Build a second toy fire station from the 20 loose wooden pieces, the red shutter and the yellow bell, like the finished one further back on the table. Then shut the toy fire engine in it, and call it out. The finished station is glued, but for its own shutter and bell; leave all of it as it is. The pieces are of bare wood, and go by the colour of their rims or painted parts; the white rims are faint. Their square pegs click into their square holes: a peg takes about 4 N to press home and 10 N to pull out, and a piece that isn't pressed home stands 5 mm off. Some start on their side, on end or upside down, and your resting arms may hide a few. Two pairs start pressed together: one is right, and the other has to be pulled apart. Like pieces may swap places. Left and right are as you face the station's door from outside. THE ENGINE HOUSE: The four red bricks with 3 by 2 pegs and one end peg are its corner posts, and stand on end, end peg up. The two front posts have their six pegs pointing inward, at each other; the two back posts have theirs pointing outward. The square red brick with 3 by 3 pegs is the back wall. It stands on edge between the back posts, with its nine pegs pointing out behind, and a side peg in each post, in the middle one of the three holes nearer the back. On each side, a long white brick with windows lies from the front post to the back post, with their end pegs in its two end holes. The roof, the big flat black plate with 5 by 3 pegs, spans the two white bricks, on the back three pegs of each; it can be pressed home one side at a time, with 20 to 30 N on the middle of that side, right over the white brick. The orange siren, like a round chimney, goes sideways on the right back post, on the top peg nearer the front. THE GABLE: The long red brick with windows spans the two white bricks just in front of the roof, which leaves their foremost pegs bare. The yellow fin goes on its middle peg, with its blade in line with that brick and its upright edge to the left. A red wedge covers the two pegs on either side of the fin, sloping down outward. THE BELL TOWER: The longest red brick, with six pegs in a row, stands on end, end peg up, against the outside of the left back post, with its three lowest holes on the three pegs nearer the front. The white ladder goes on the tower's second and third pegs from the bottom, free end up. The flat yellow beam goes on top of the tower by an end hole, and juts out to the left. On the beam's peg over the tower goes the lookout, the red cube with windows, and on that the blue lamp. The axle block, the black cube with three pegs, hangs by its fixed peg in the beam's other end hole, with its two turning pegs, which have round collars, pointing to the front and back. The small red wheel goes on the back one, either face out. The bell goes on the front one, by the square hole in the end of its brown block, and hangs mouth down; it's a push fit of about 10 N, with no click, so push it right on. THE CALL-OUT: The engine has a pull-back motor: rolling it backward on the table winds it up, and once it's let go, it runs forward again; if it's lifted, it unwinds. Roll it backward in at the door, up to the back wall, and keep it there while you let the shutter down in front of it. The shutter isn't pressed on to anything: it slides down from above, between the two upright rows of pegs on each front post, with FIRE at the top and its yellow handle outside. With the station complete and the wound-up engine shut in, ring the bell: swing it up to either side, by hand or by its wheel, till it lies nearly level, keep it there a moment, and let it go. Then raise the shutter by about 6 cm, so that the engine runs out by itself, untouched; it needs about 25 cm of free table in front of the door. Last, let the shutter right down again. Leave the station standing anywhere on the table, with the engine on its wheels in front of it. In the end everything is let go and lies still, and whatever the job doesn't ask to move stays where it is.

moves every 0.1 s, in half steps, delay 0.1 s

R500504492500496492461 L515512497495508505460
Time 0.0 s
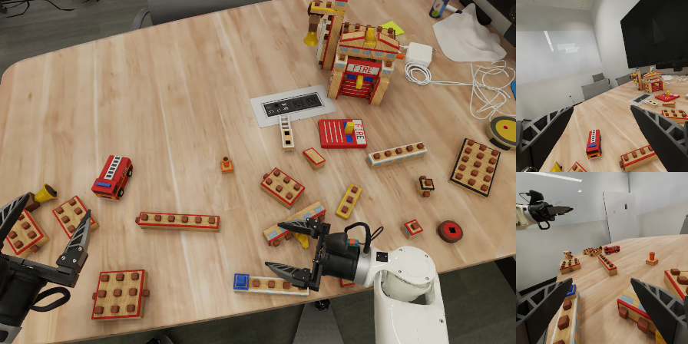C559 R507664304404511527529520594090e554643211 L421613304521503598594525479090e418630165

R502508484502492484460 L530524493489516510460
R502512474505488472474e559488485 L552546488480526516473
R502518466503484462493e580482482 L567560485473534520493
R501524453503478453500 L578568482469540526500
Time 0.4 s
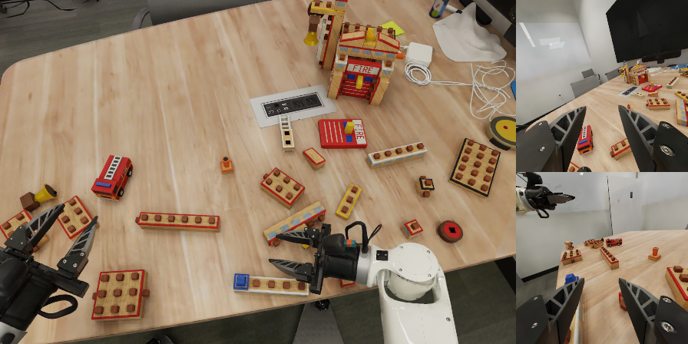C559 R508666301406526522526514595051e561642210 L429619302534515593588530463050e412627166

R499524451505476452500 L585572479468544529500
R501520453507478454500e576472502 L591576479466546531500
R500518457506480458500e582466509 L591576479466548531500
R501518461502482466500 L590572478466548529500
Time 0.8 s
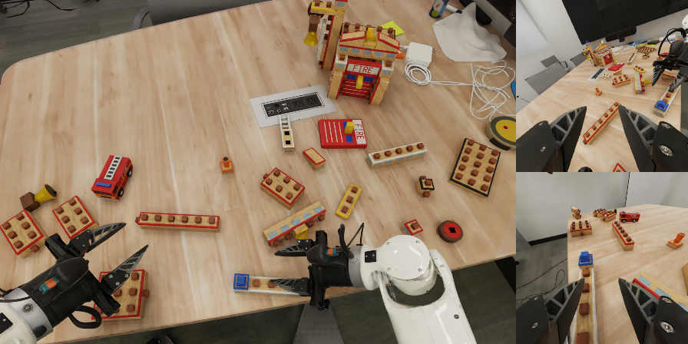C559 R509671292418556511515504599051e575638209 L447634298555545571564532430050e399619176

R499514469503486472500 L587574480466546529500
R499508479502490482500 L589572480466546529500
R497504485501492488500e537480517 L591572481466548529500
R499502494499496494500e537478517 L586564484469544526500
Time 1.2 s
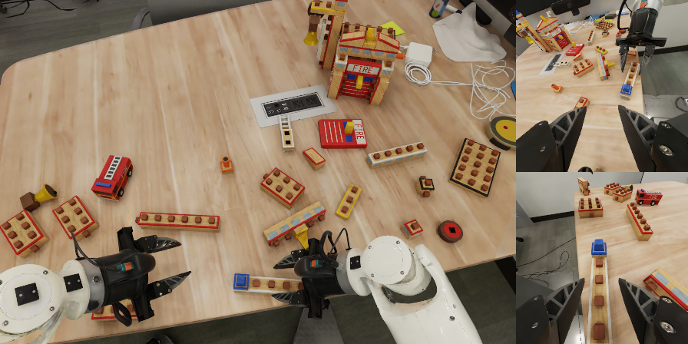C559 R509674287428569505507501600051e582634211 L466650292561571535529521407050e394617199

L578560484472540524500
L563550486477532519500
L550540489482526516500
L532528495487516511500
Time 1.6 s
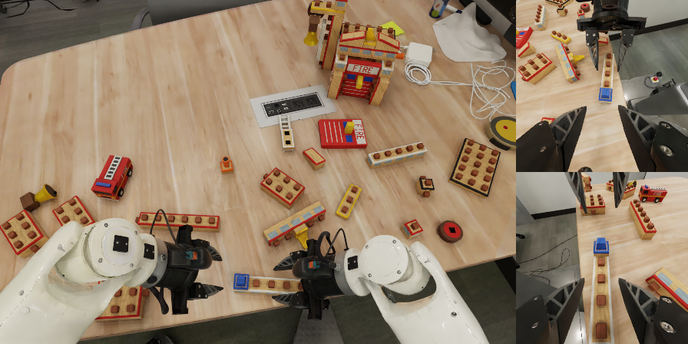C559 R509674286429571504506501600051e587632213 L480662289554584505501505400050e401618221

Re517488506 L523518497492510506500e509478541
Re518488504 L508510500497504503500e498480524
L498504501
L496502501
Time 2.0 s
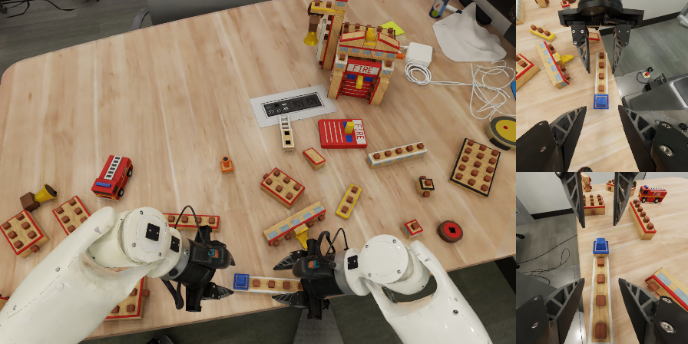C559 R509674286429571504506501600051e588631214 L485665288551586497494500400050e403615228

hold
hold
hold
hold
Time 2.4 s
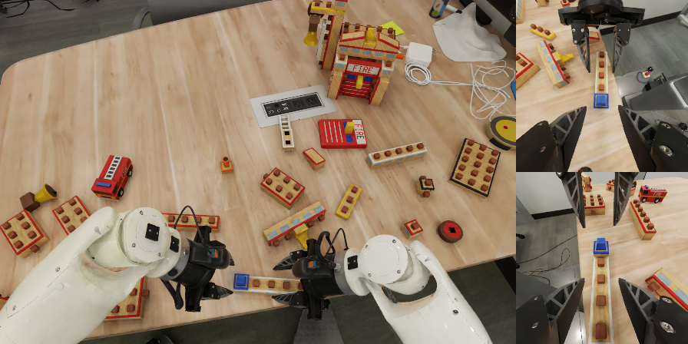C559 R509674286429571504506501600051e588631214 L484665288550586497494500400050e403615228

hold
hold
R487514501 L508518500
R473528502 L516536500
R467534500 L526544496
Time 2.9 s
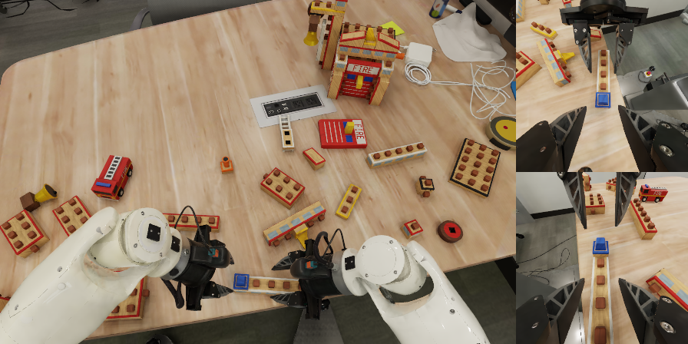C559 R507676287429571504506501600051e587631215 L485667289550587498495501400050e404616228

R467532500 L526540496
R475526500 L522530495e510504509
R480518499 L516524494e504500507
R487512501 L509514498
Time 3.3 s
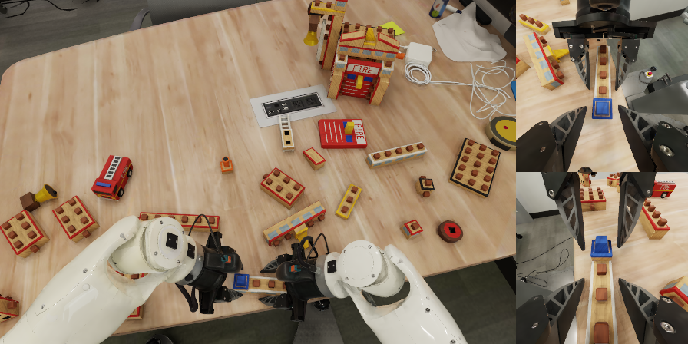C559 R502682286429571504506501600051e584633216 L489674288550587498495501400050e406618229

R491506502 L507508498
R498504501502500500460 L507502498500502500460
R500502502502500500460 L505502497498502500460
R500502498500500500465 L505500497498502500464
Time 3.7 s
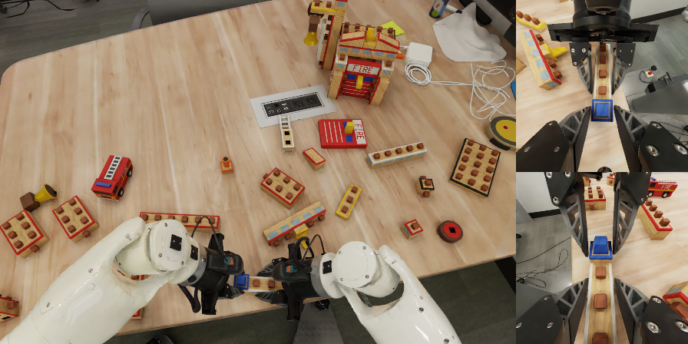C559 R500683287429570504506500600034e583634216 L489676288550587498494500400033e407618229

R500502500500500500470 L504500499500500500470
R500502500500500500470 L504500499500500498470
R500500500500500500470 L504498499500500498470
hold
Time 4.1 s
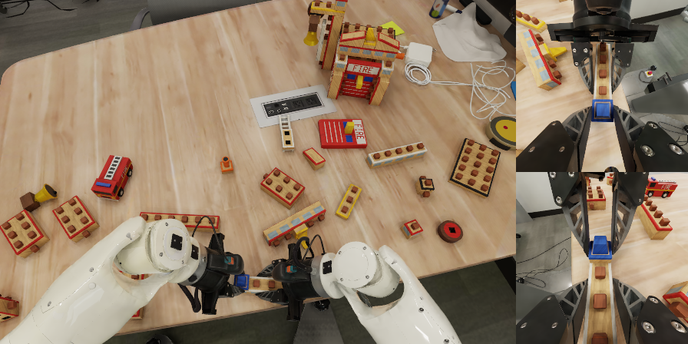C559 R500683287429570504506500600032e583634216 L489676288550587497494500400031e407618230

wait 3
R500502498 L502496499
R502504499 L502494499
R502506499 L502492499
R504508499 L502488499
R504508499 L502484499
R506508499 L502480500
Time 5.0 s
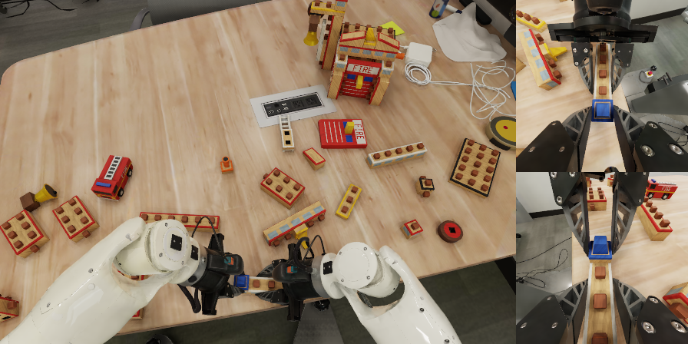C559 R500683287429570504505499600032e583634216 L489676288549587498495500400031e407618229

R506508499 L504476501
R506508501 L504470501
R502504500 L502468500
R500500500 L497470503
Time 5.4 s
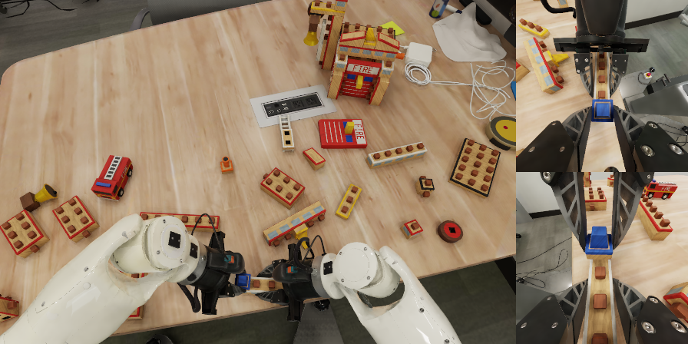C559 R500683287429570504505500600032e583634216 L490671287551586497494500400031e406617230

L495480505e491482510
L495492505e492486508
L491502502
L496502501
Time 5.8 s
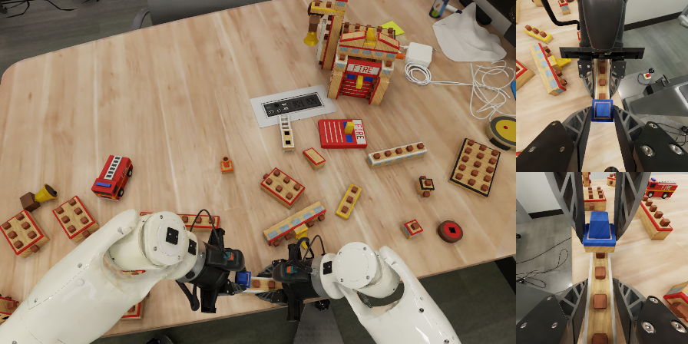C559 R500683287429570504506500600032e583634216 L490668288551586497494500400031e405615231

L495500503
L495500503
L496500501
hold
hold
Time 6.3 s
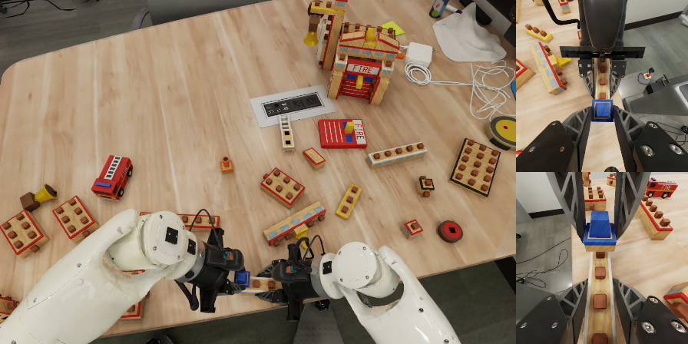C559 R500683287429570504506500600032e583634216 L490668288550586497494500400031e405615231

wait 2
R500500500500502500519
R500500500500502500519
R500500500500500500516
R498496501
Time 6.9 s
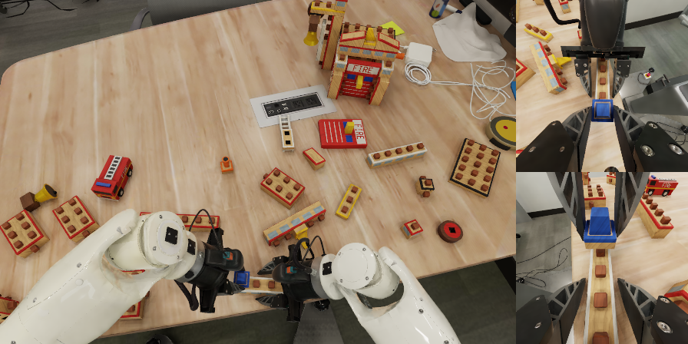C559 R500683287430571504506500600048e583634216 L490668288550586497494500400031e405615231

hold
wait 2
R510488500 L485504494
R521478499 L468506488500496502490
R536466503500498498500 L445510479500492500490
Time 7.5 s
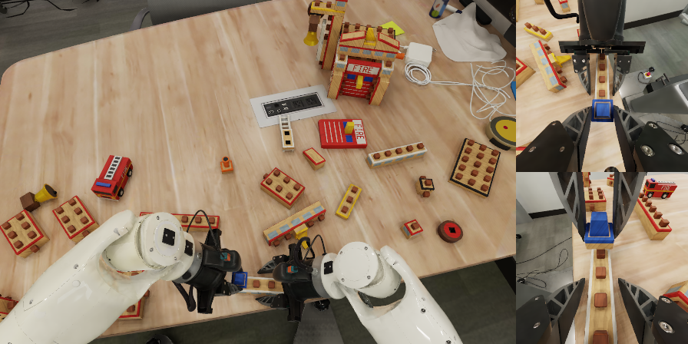C559 R501681287429570504506500600049e584634216 L488669287550587498495500400031e403614229

R545456502503498497500 L431510471500490500490
R529448532513482489500 L414516465498488500490
R510448552521466480500 L408518462498488500490
R493444581532456477500 L427534470500490500490
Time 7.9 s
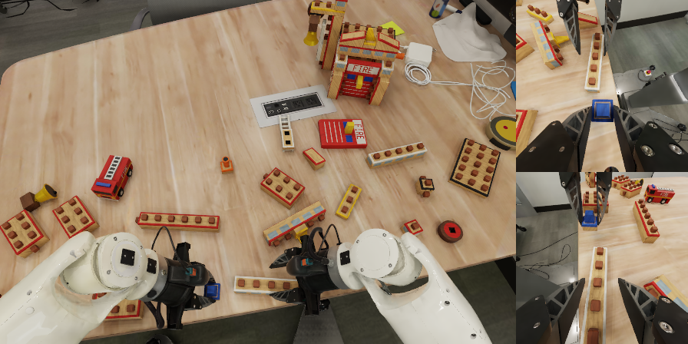C559 R507673289433574501496495600049e588630222 L472671281550587501502500400031e395612218

R483448587535450473500e506452647 L453544481500492500490
R473464594536450471511e487446649 L479544487
R471482596534448469511 L491542496
R463494594532448471506 L499534498
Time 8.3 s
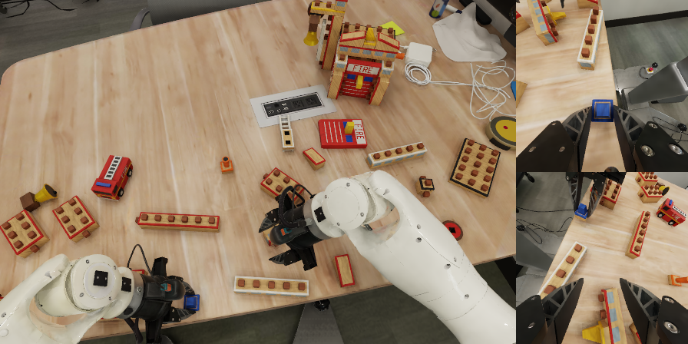C559 R504665307449586499459477588057e587622249 L464679278549587503506500400031e391611210

R458494597533450473500 L503526497
R459496595533450473500e437448594 L502516499
R461498596534450471500e438440586 L502510499
R466498599534450469500 L502506500
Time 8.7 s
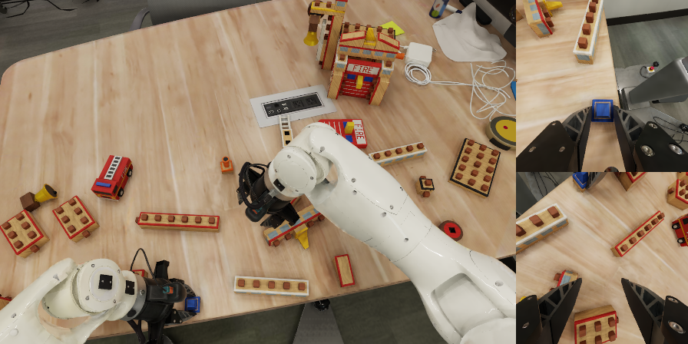C559 R496664326467594504424470558060e573615269 L463683278549587503506500400031e392612209

R461498596534450471500 L502504500
R461496596533452473500 L502504499
R461498594531452472500e426448542
R464508582529456472500e431454533
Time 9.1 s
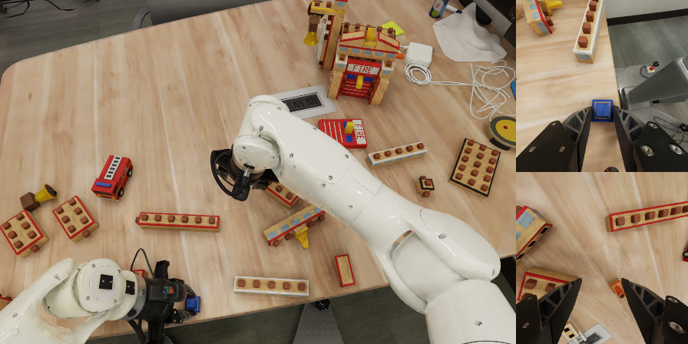C559 R488664345482597519404479518060e558606280 L463684278549587503506500400031e392612210

R469516571529458474500
R472528547521466480500
R478534532518474484500
R485528519513482489500
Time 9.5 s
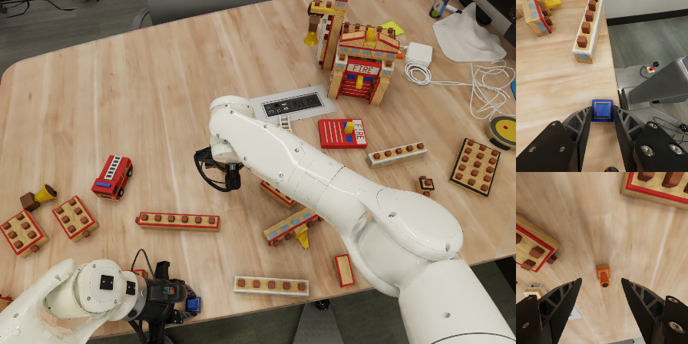C559 R481668358490594533401494488060e546601284 L464684278549587503506500400031e392612209

R489520510508488492500
R496506507503494495500
hold
hold
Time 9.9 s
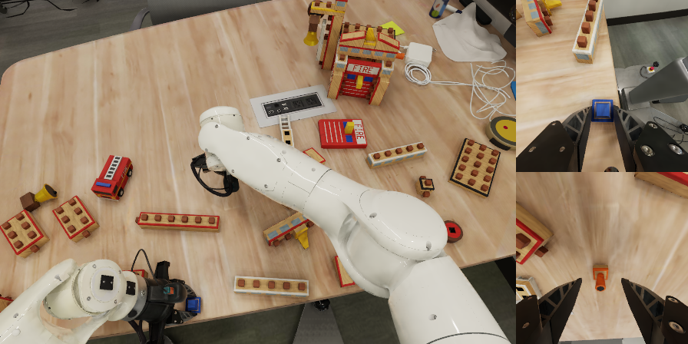C559 R479672360492593537402500480060e542601284 L464684278549587503506500400031e392612209

hold
hold
L500500500500500500519
L500500500500500500519
L500500500500500500516
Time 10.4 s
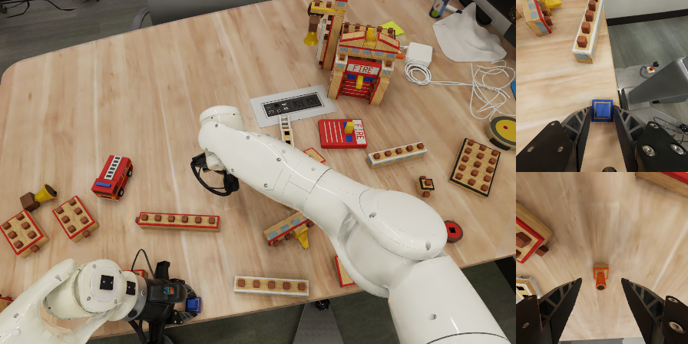C559 R479671360492593537402500480060e542600284 L464684278549587503506500400039e392612209

hold
hold
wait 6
R500518508
R498536516
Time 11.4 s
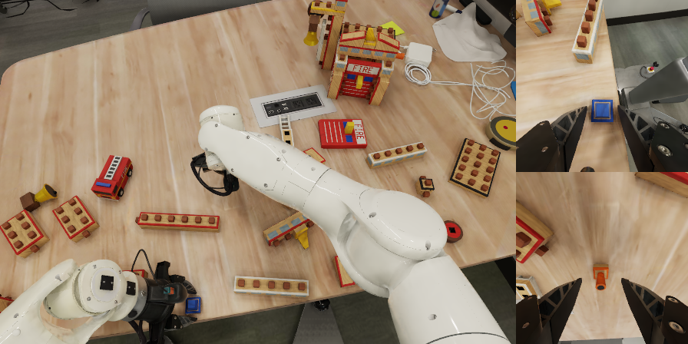C559 R478672361492593537402500480060e541600284 L464684278549587503506500400048e392612209

R502544519
R500542516
R503532513
R504524511
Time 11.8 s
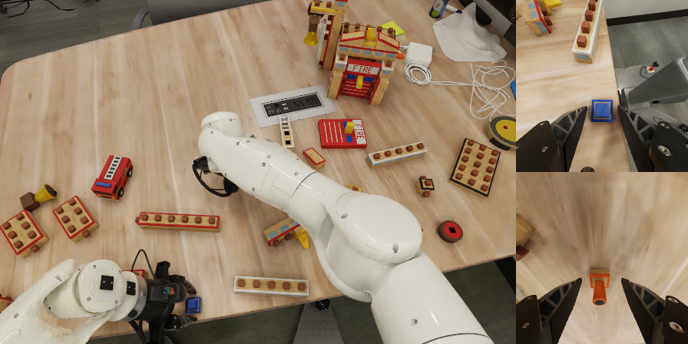C559 R478680364492593537402499479060e534601283 L464684278549587503506500400048e392612209

R502514507
R501508502
R501504502500500500460
R501502502500500500460
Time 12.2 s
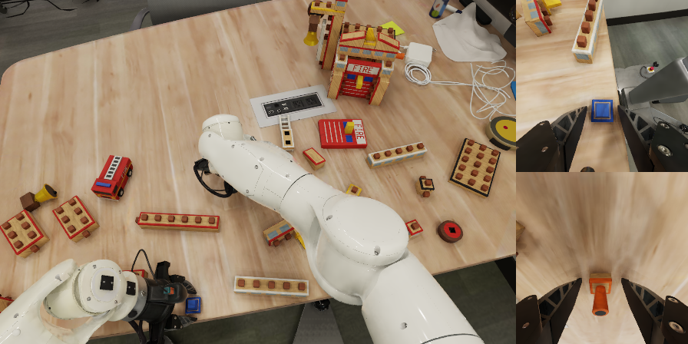C559 R478683365492593537402499480053e531601282 L464684278549587503506500400048e392612209

R501500502500500500460
R500498500502500500470
R502498500502500499470
R502502500500500500470
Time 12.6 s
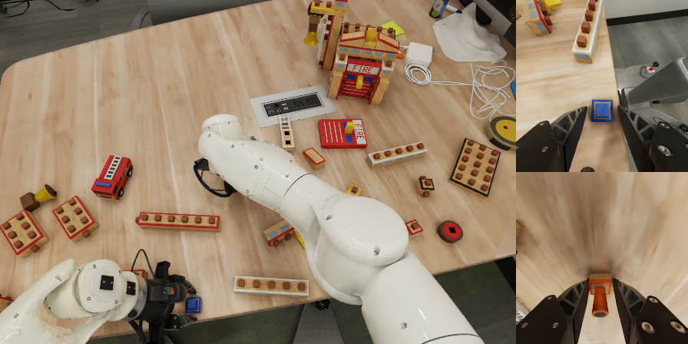C559 R478682365492592537402500479031e531601282 L464684278549587503506500400048e392612209

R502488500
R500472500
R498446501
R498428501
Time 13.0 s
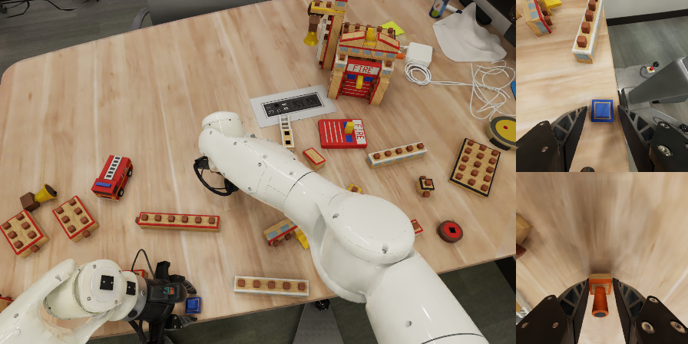C559 R478679365492593537402500480031e533600283 L464684278549587503506500400048e392612209

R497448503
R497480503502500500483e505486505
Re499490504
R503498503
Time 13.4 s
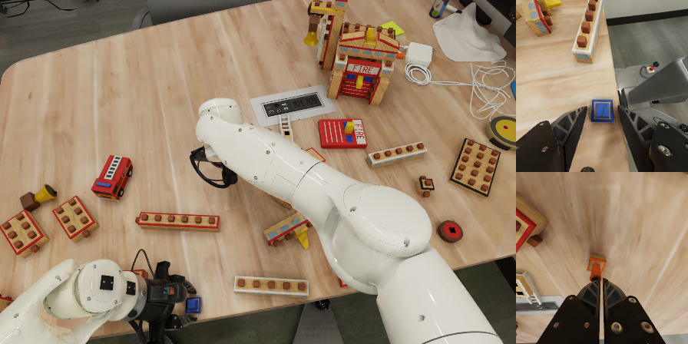C559 R478672365492593537402500480000e536598285 L464684278549587503506500400048e392612209

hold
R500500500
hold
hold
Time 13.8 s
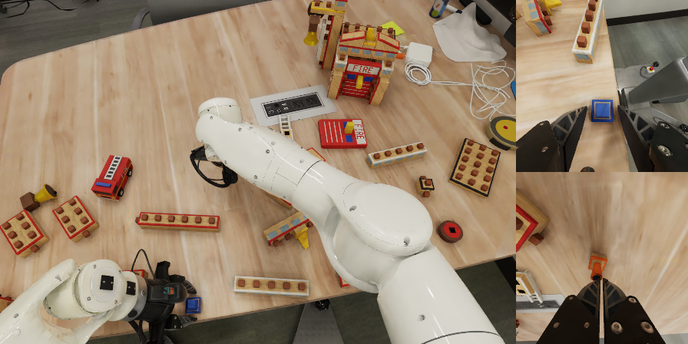C559 R478671365492592537402500480000e537597285 L464684278549587503506500400048e392612209

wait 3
R504500493500510500540 L494490501
R508500485500520500540 L490480500
R504500476498526501540 L480462499
R504500474498530501529 L473454500
R501500480500522502516 L457444506506500508500
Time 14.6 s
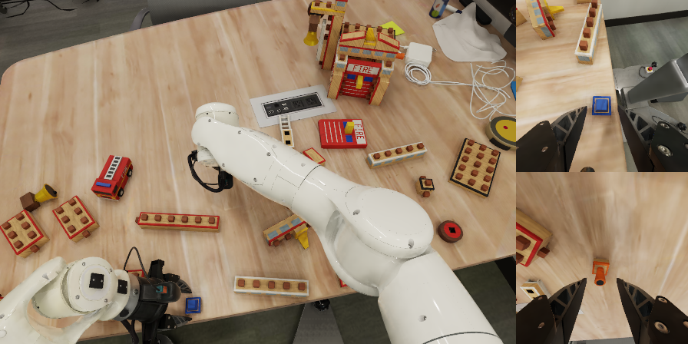C559 R480671362499592538400501496050e537599284 L461679277550587503506500400048e390609208

R495500485500514502506 L446436510511500513500
R498500491500506500500 L430430518520500521500
R497500497 L416430523526500529500
L421434522526500529500
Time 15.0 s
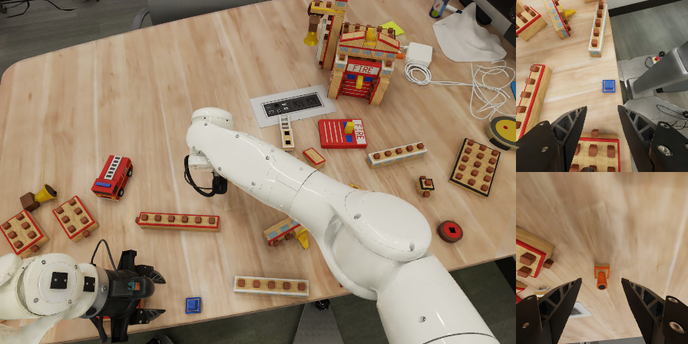C559 R480671360502592538400500505060e537600284 L448666280539591512506511401048e385601204

L427438520524500528500
L443450515519500523500
L454458512515500516500
L470472507510500511500
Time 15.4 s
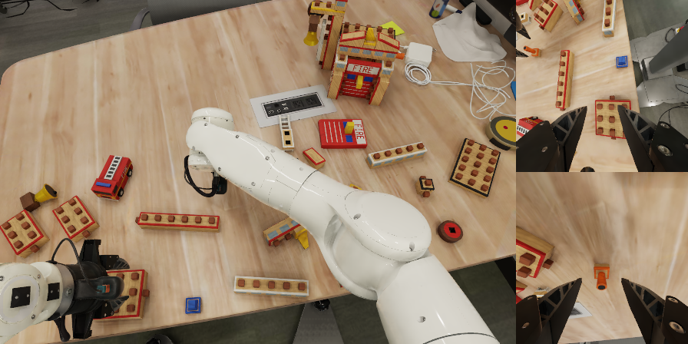C559 R480671360502592538400500505060e537600283 L434655284522594527502527404048e381592199

L478482507508500508500
L491492502
L496496499
hold
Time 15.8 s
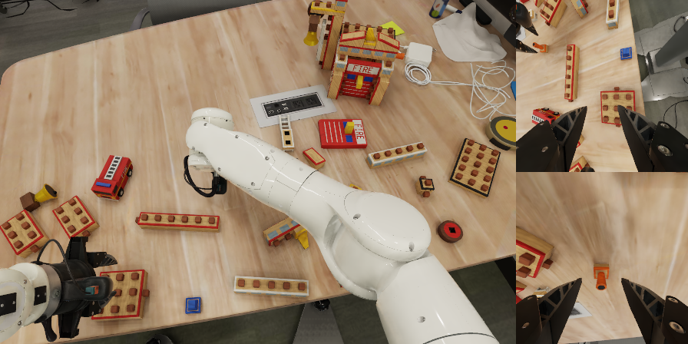C559 R480672360502592538400500505060e537600283 L431652285517593531501531405048e380590197

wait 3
R500516508
R499534514500502502500
R503542515
R505544515
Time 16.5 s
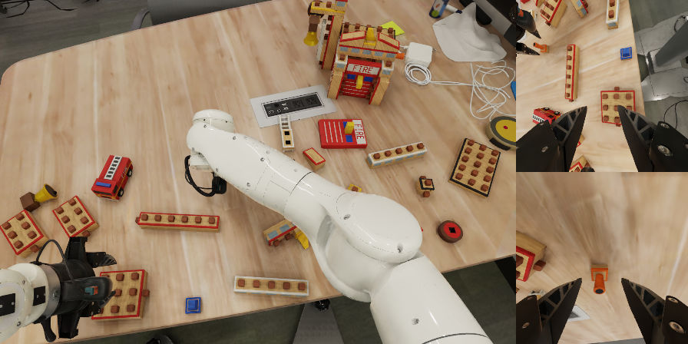C559 R479675362501592538400499505060e534601283 L430652285517593531501532405048e380590197

R505534512
R504524507
R503514505
R501508502
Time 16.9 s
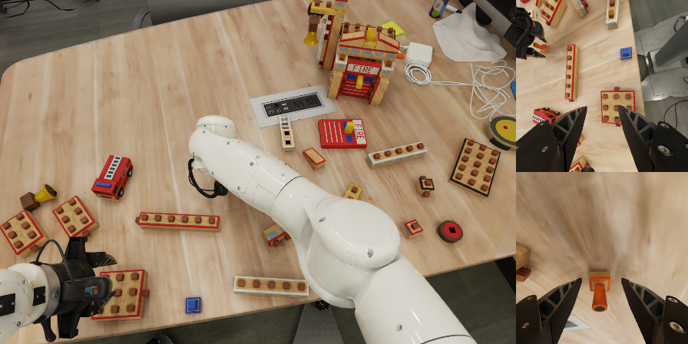C559 R480682364501593538400499506060e528601281 L430652285517593531501532405048e380590197

R503504503500500500460
R500500502500500500460
R501500502500500498460
R500498502500500500471
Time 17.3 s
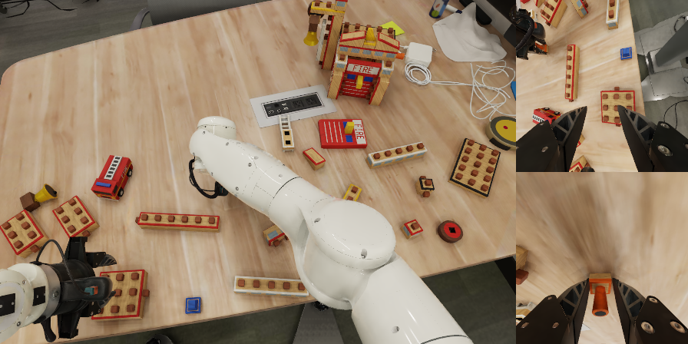C559 R480683364501593537400499506031e527601281 L430652285517593531501532405048e380590197

R500498500500500500471
R502500500500500500471
R502486500
R502474500
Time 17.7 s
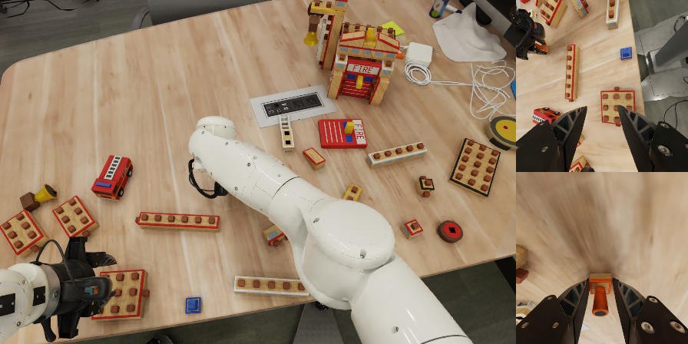C559 R480682364502593537400500505031e527601281 L430652285517593531501532405048e380590197

R500446502
R498428501
R495450505
R496484501
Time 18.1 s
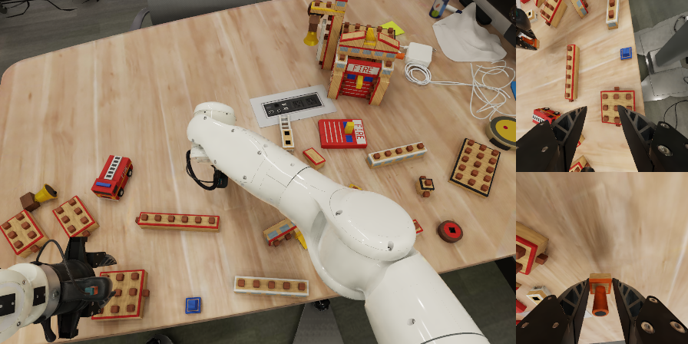C559 R480672364502593538400500506031e532599283 L430652285517593531501532405048e380590197

hold
hold
hold
hold
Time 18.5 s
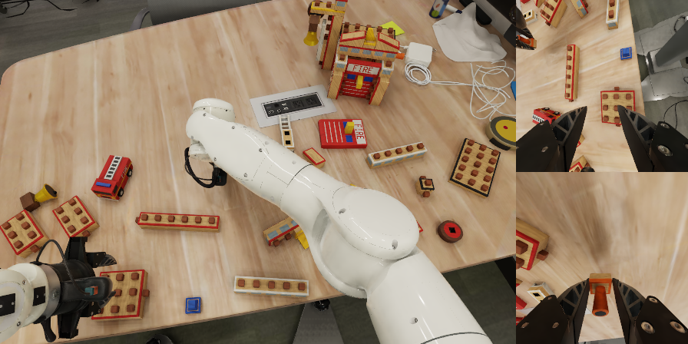C559 R480671364501593538400499505031e534598284 L430652285517593531501532405048e380590197

R510500494500492500490
R519496490500482500490
R533494483500468500490
R539490476500458500490
R552488471500450500490
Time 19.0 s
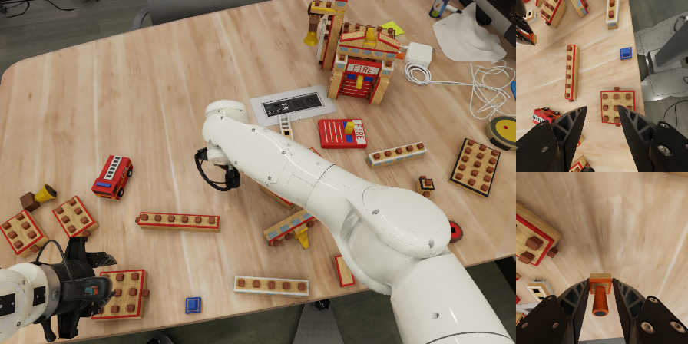C559 R484670362494593537401499488031e545599284 L430652285517593531501532405048e380590197

R555486468500444500490
R559486469502444499490
R559484469502444500490
R554486470500448500490e576442491
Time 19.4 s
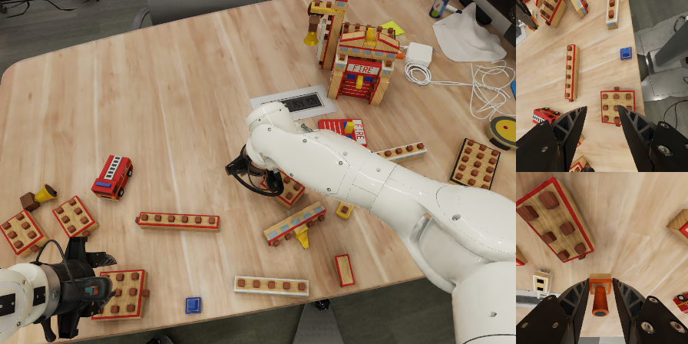C559 R495667355479592532414498449031e566595283 L430652285517593531501532405048e380590197

R554488474500454498490e559432494
R541504483503464497490
R534522488501474496490
R517530490499486498490
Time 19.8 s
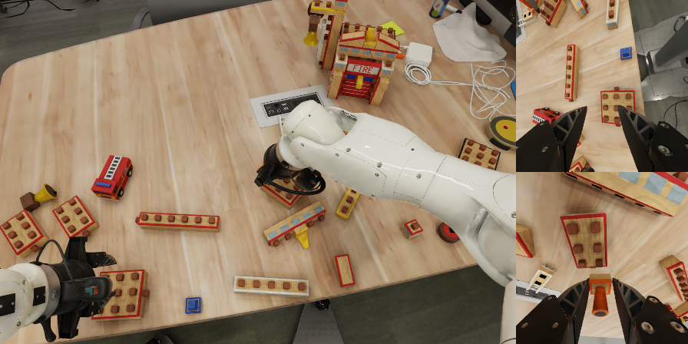C559 R504667350470592525433498426031e578586281 L430652285517593531501532405048e380590197

R510524500
R502514499e495488505
R501508496e497486505
hold
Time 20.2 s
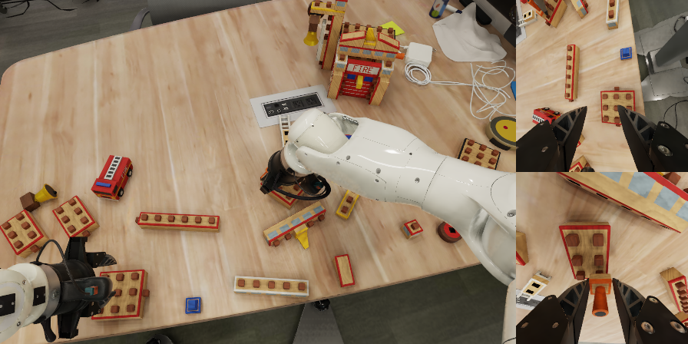C559 R506671349470593523436498423031e578585281 L430652285517593531501532405048e380590197

hold
hold
R498502501
R498504500
R500506500
